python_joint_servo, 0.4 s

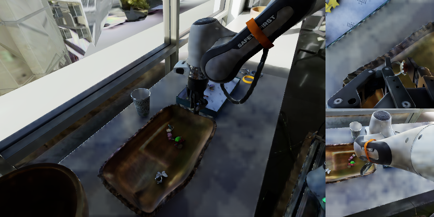R joints 8 5 2 -135 -3 142 -51, 503 91 86, 2 -1 -100, -89 45 -2, 29. Camera 203 568 574, 54 -53 -66, -72 -69 -4
arm.servo_j([0.139, 0.091, 0.042, -2.361, -0.056, 2.484, -0.884])
arm.gripper.move(0.029)

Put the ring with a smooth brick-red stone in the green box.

arm.servo_j([0.091, 0.125, -0.019, -2.279, -0.017, 2.422, -0.735])
arm.gripper.move(0.000)
